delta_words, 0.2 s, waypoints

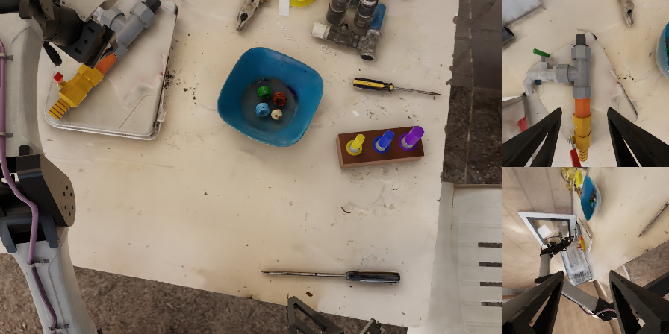R 59 769 -15, -40 38 83, 7 92 -38, 63. L -255 856 432, 26 92 29, 79 -3 -61, 60. Camera 990, 0 97 24, 100 0 0

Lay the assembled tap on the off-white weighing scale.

R right 0 tipaway 0 close 1 L left 2 up 12 tipaway 1 open 1
